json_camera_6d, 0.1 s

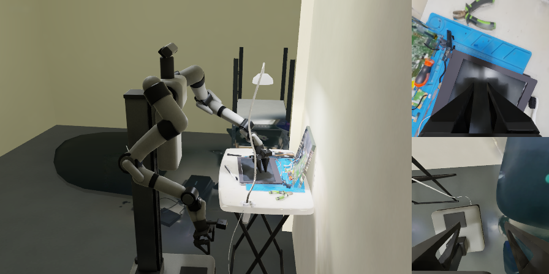R 16 465 1546, 34 90 26, -20 34 -92, 89. L 300 176 1902, 18 98 -4, -95 16 -28, 25. Base. Camera 876, 0 -94 -34
{"right": {"position": [0.016, 0.465, 1.546], "rotation": [0.917, -0.264, -0.298, -0.202, 0.337, -0.920], "gripper": 0.089}, "left": {"position": [0.300, 0.176, 1.902], "rotation": [0.265, -0.088, -0.960, -0.947, 0.165, -0.277], "gripper": 0.025}, "base": [0.000, 0.000, 0.000]}

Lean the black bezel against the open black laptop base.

{"right": {"position": [0.016, 0.465, 1.546], "rotation": [0.917, -0.265, -0.298, -0.201, 0.338, -0.920], "gripper": 0.089}, "left": {"position": [0.318, 0.184, 1.897], "rotation": [0.269, -0.102, -0.958, -0.942, 0.178, -0.283], "gripper": 0.026}, "base": [0.000, 0.000, 0.000]}
